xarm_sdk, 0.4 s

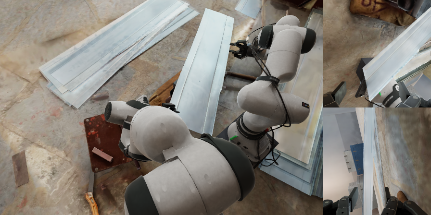R 462 -717 135, 89 42 -19, -26 11 -96, 51. L 235 17 339, -32 -67 -67, 39 -74 55, 89. Camera -11 314 1221, 35 -30 -89, -64 -77 1
right.set_servo_cartesian([462.3, -717.0, 135.2, -101.4, 12.3, -67.1])
right.set_gripper_position(482)
left.set_servo_cartesian([234.8, 16.8, 338.9, 140.7, 30.0, 5.5])
left.set_gripper_position(849)

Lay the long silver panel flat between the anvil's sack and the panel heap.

right.set_servo_cartesian([488.0, -707.1, 129.9, -101.6, 12.2, -67.2])
right.set_gripper_position(309)
left.set_servo_cartesian([225.8, -3.3, 317.5, 140.9, 29.8, 5.6])
left.set_gripper_position(804)
